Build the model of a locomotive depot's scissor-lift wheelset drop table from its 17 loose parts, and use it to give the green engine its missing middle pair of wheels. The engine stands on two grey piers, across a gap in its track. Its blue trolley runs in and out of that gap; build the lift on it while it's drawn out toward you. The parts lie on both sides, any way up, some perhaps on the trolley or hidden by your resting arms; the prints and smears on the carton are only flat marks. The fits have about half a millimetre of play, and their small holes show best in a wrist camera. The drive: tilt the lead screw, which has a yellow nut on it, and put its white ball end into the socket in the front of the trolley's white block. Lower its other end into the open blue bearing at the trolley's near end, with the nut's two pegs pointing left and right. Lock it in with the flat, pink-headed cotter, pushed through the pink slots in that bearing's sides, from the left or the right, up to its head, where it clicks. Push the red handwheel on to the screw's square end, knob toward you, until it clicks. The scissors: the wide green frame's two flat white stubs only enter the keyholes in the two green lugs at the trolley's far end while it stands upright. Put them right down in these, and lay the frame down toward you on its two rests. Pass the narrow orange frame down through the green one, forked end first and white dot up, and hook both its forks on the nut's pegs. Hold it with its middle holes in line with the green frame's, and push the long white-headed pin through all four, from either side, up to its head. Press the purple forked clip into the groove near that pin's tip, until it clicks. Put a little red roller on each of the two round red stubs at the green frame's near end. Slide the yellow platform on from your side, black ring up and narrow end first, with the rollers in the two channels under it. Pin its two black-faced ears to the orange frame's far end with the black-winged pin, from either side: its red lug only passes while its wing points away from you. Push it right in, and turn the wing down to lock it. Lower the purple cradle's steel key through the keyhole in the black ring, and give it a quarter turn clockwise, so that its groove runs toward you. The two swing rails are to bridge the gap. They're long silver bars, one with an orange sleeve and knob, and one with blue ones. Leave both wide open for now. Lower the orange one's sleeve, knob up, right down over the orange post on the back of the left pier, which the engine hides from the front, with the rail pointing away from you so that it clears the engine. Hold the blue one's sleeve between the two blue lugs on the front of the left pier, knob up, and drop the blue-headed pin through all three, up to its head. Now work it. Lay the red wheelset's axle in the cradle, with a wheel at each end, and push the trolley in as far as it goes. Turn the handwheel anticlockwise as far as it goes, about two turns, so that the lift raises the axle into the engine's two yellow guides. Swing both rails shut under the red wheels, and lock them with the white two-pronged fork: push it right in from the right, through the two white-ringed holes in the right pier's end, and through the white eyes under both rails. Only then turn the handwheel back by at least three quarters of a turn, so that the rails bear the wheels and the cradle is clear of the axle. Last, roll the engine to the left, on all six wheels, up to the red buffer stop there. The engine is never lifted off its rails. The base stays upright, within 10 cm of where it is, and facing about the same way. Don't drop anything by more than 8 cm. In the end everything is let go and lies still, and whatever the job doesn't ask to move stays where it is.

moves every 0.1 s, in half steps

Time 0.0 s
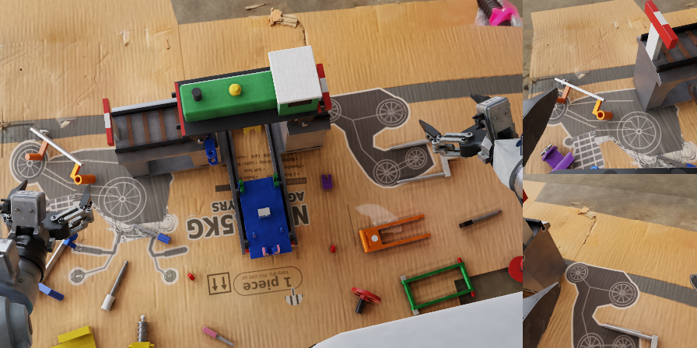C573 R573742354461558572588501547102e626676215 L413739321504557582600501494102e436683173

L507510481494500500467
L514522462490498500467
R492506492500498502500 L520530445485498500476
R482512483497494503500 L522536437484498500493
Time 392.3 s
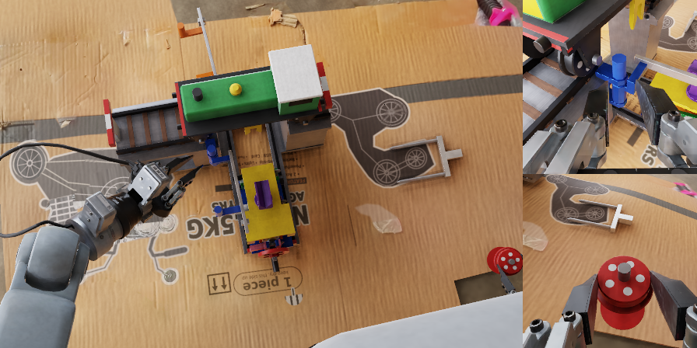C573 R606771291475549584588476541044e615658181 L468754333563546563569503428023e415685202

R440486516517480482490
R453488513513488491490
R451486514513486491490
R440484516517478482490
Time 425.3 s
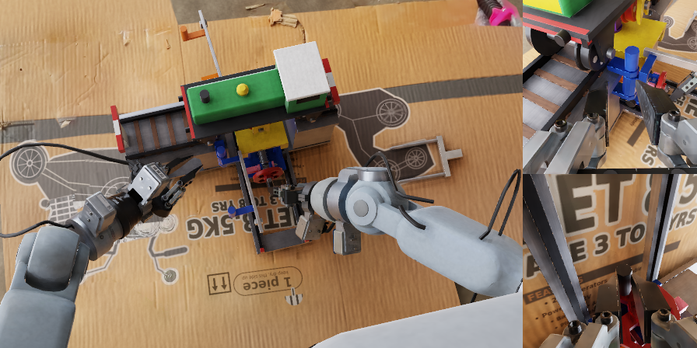C573 R500794330446579529416449481012e606694259 L468754333563546563569503428023e415685202

R529488509
R529496509
R523502508
R518502509
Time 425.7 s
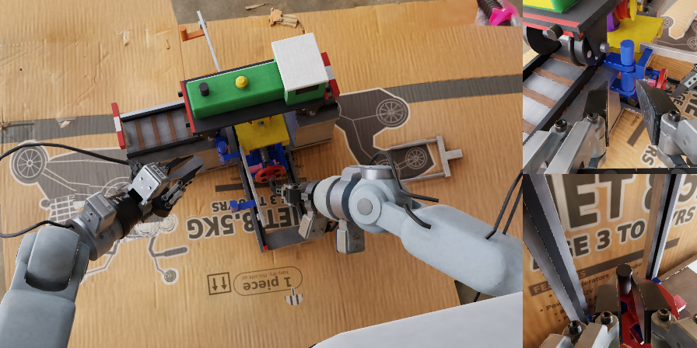C573 R502793330446579529416450481012e607693260 L468754333563546563569503428023e415685202

R518502509
R518502511
R518502511
R518502511
R518502511
R526498527500494498490
R532494543500488500490
R530486545502492499490
R523476539
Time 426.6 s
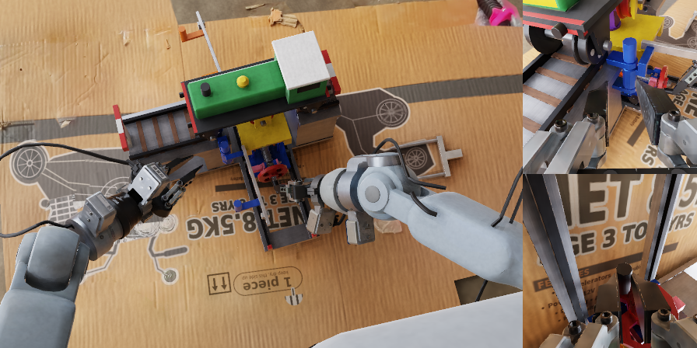C573 R504793330444580523417449476012e609691263 L468754333563546563569503428023e415685202

R512466534505504497490
R499458529504504499490
R483454525505502503490
R470450519505502505490e505494512
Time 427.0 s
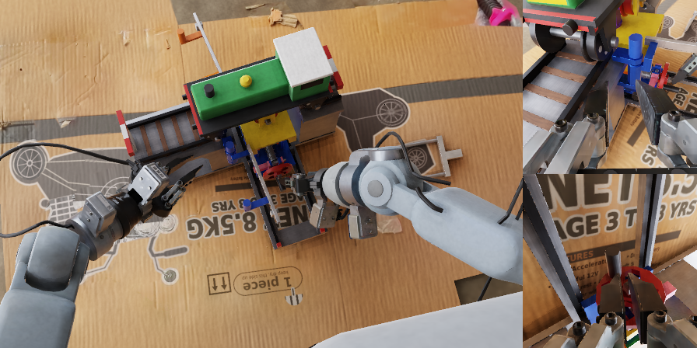C573 R504787334446580526416451476004e610690263 L468754333563546563569503428023e415685202

R468460511503502505492e500496515
R480488491
R484496490
R500500500
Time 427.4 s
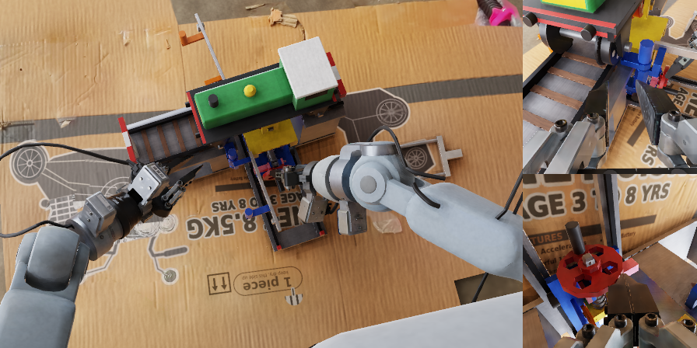C573 R499782335444578527417449476000e610690265 L468754333563546563569503428023e415685202

R500500500500500500500
R507506498
R506510493
R508512492
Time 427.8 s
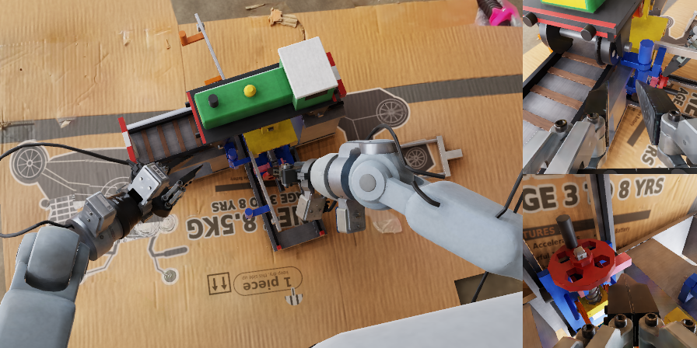C573 R498780336444578528418449476000e610690265 L468754333563546563569503428023e415685202

R508512492
R511514488
R515518483497498497500
R515516483497496497500
R517516484497496495500
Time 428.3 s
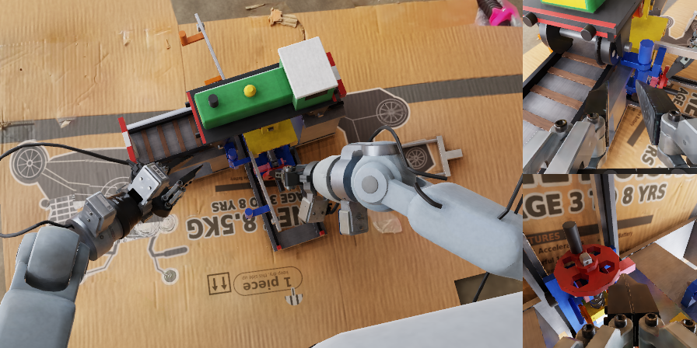C573 R500781334444578527418449475000e611690265 L468754333563546563569503428023e415685202

R517518482
R515516481499496498500
R514516479e513490507
R515516481497496497500e512490509
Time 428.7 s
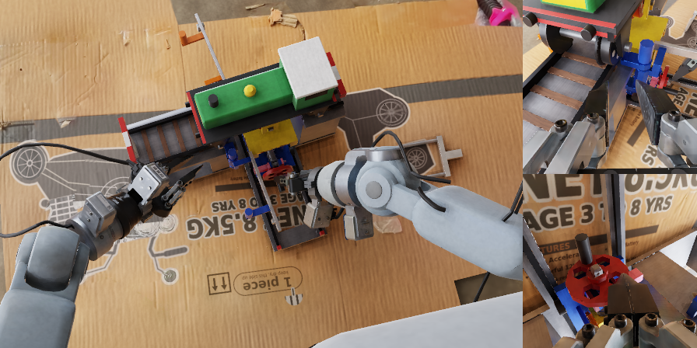C573 R502783332444579525418450474000e612689265 L468754333563546563569503428023e415685202

R513514483497496497500
R509510490
R506512491
R502512490
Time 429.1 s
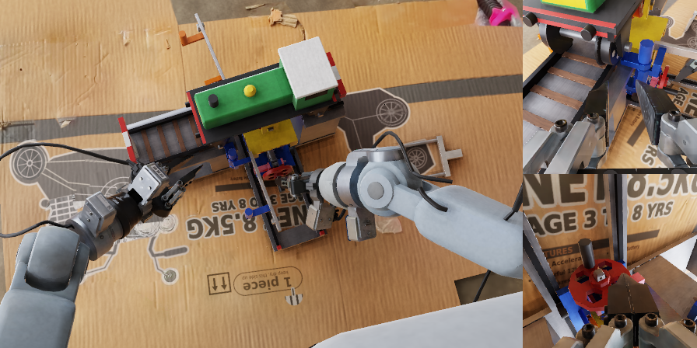C573 R502784331444579524418450473000e613688266 L468754333563546563569503428023e415685202

R499514489
R498514491
R498514491
R500516492
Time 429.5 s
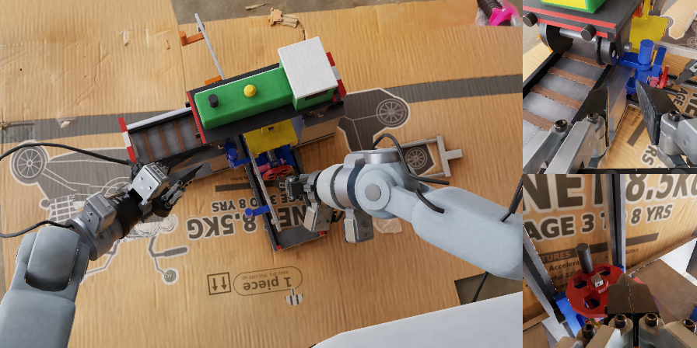C573 R501785330444579524418450473000e612688266 L468754333563546563569503428023e415685202

R500516492
R500518492e496500509
R500518494e496500509
R501516494
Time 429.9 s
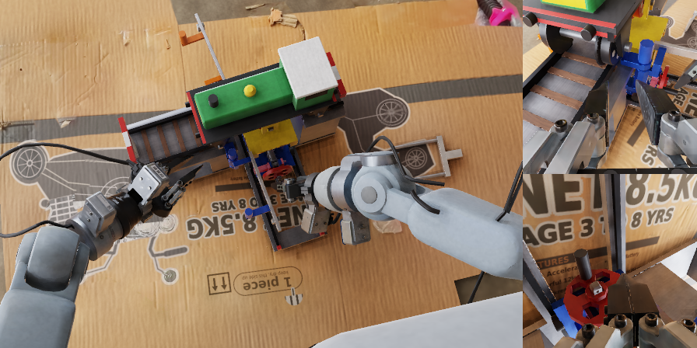C573 R500786330444579524418450473000e611689267 L468754333563546563569503428023e415685202

R503518495
R501518494
R502518492
R503518495
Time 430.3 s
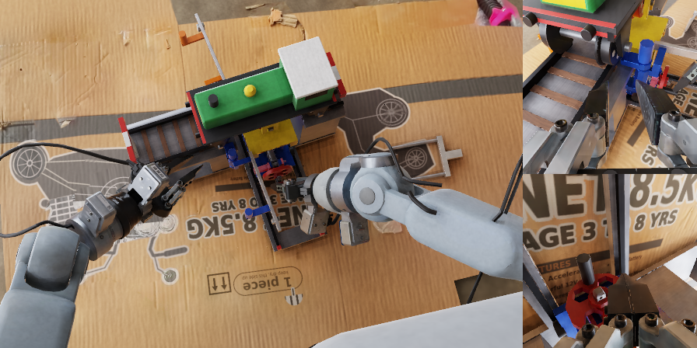C573 R500788330444579524418450473000e611689267 L468754333563546563569503428023e415685202

R503514495
R505510495
R503508495
R503508495
R503508495
R503508495
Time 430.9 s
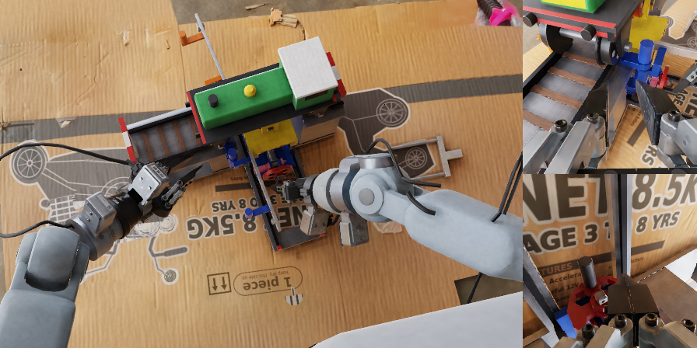C573 R500789329444579524418450473000e610689267 L468754333563546563569503428023e415685202

R503506497
R503504497
R500504498
hold
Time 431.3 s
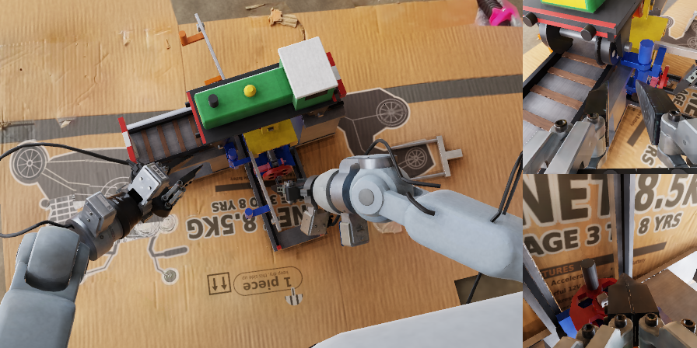C573 R500790329444580524417450473000e610689267 L468754333563546563569503428023e415685202

hold
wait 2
R517498498500498500530
R529496499502498500530
R527496501502500499523
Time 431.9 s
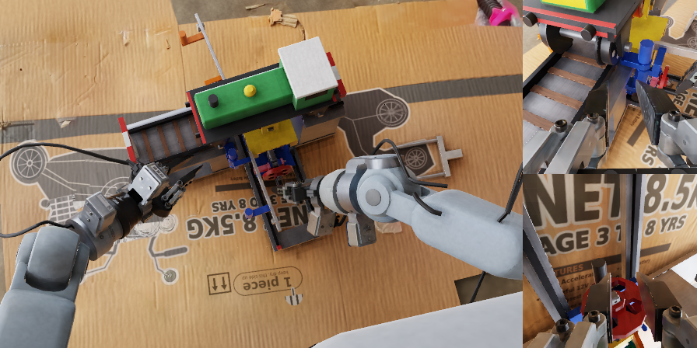C573 R504790329444580523417451472025e612688267 L468754333563546563569503428023e415685202

R518494501500500500507
R516492502
R524494504
R518494501
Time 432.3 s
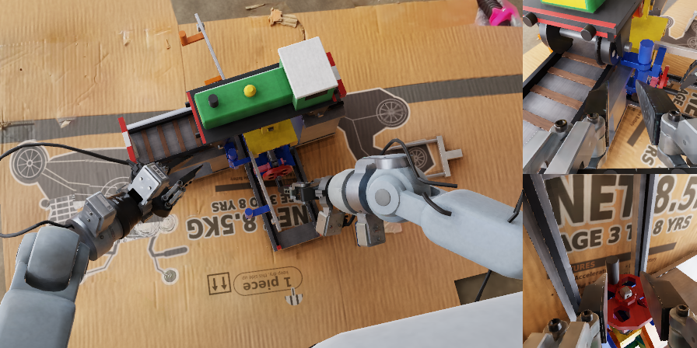C573 R507789329444580523418451472029e615686266 L468754333563546563569503428023e415685202

R510494500
R510496500502502500500
R514496501
R516496502
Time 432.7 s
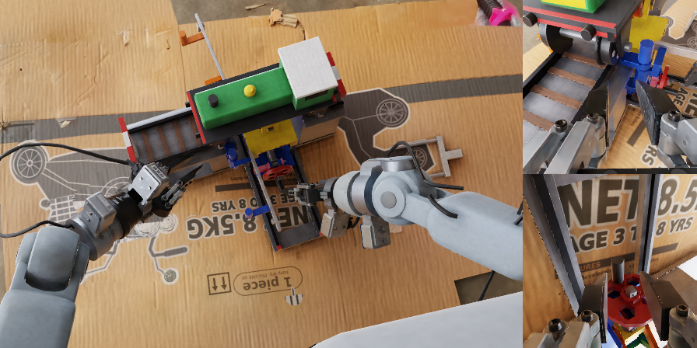C573 R510789328445580524417451472029e617686265 L468754333563546563569503428023e415685202

R513494505
R505494503
R501496502
R500496502
R501496504
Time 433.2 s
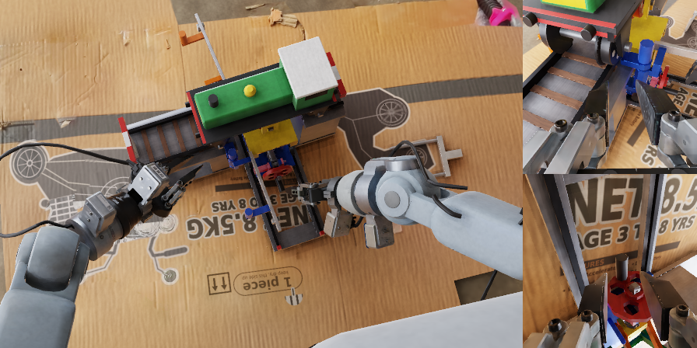C573 R511788328445580524417451472029e618685265 L468754333563546563569503428023e415685202

hold
hold
hold
hold
R491512504
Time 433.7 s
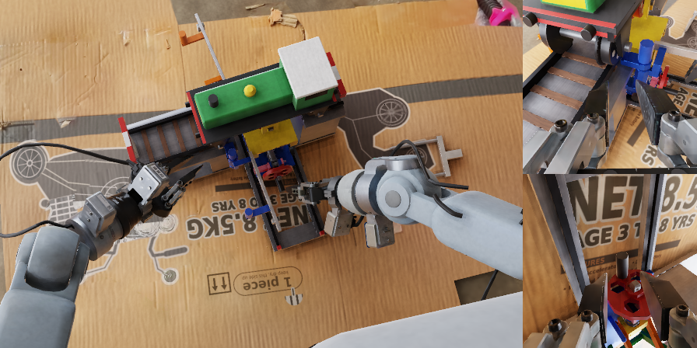C573 R511788329444579524417451472029e617685265 L468754333563546563569503428023e415685202

R483522508
R482526508
R486522507
R488518505
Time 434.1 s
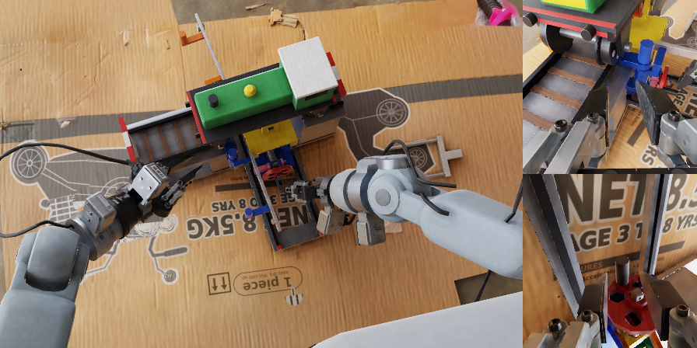C573 R508792330444579525418451473029e614687266 L468754333563546563569503428023e415685202

R491516504
R491516502
R494512500
R493510502
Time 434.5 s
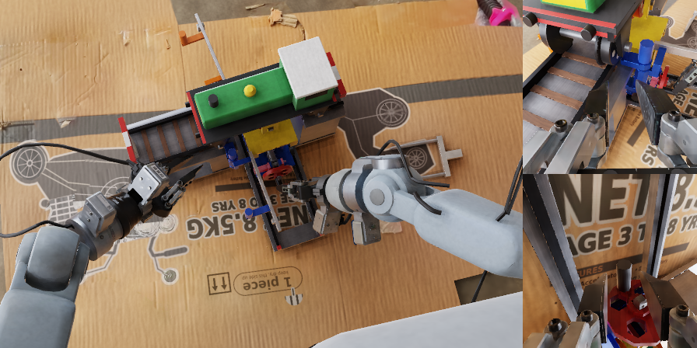C573 R506794331444579525417451473029e611688267 L468754333563546563569503428023e415685202

R491512502
R493512502
R496508499500498500471
R498504500500498500471
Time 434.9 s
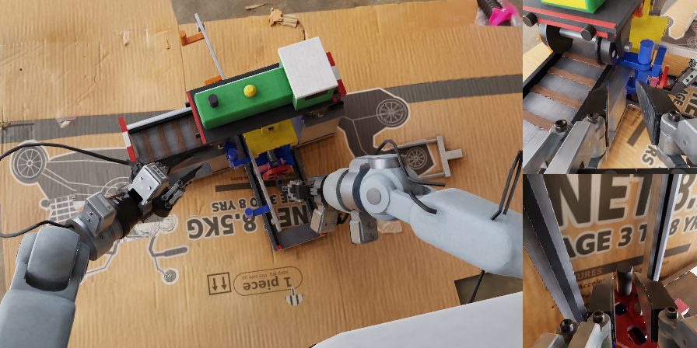C573 R505795332444579524418450472015e610689268 L468754333563546563569503428023e415685202

R498502500500500500481
R500502498500500500489
R499502498500500500489
R498502500500500500489
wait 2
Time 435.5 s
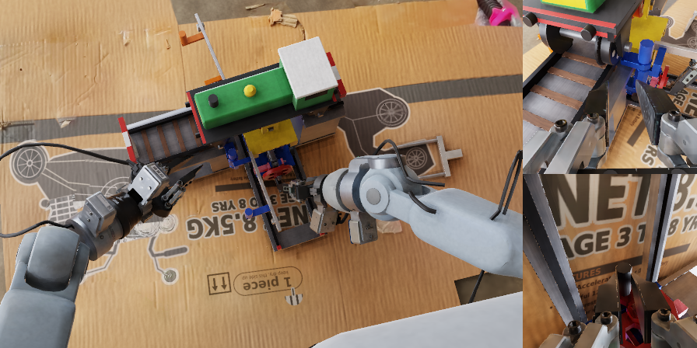C573 R505795332444579524418450472012e610689268 L468754333563546563569503428023e415685202

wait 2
R506502501
R512504503
R517504504
R517502504
R517502504
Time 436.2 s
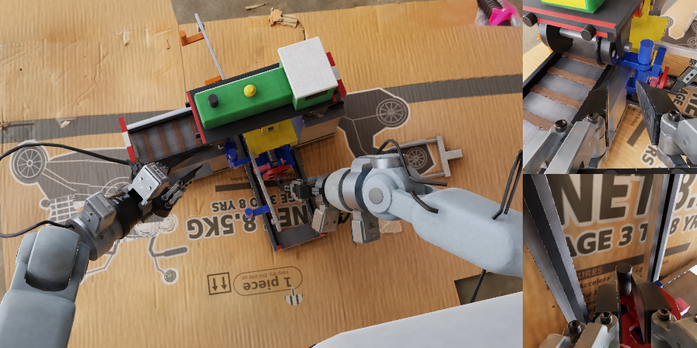C573 R505795332443578524418449472012e611689268 L468754333563546563569503428023e415685202

R519500505
R500500500500500500490
R500500500
hold
R504500501
hold
R505500503
R509500504
R511500505
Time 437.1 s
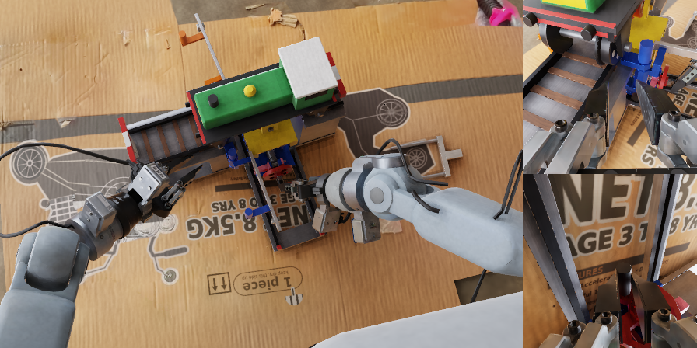C573 R506795332443578524419449472012e611689268 L468754333563546563569503428023e415685202

R513502505
R515502506
R517502506
R517502506
